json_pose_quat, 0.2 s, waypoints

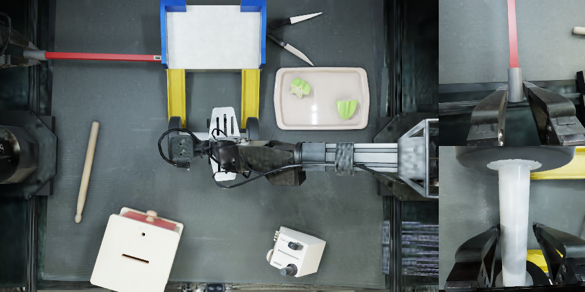R 44 2 38, 20 27 -94, 98 2 22, 42. L 221 405 63, -1 -63 -77, -100 -2 2, 19. Camera -1 1 854, 3 -1 -100, 1 -100 1
{"right": {"position": [0.044, 0.002, 0.038], "rotation": [0.018, -0.678, -0.715, -0.168], "gripper": 0.042}, "left": {"position": [0.221, 0.405, 0.063], "rotation": [0.243, 0.673, -0.658, 0.233], "gripper": 0.019}}

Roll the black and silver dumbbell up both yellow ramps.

{"right": {"position": [0.070, 0.001, 0.038], "rotation": [-0.001, -0.679, -0.710, -0.186]}, "left": {"position": [0.221, 0.406, 0.064], "rotation": [0.246, 0.675, -0.654, 0.236], "gripper": 0.000}}
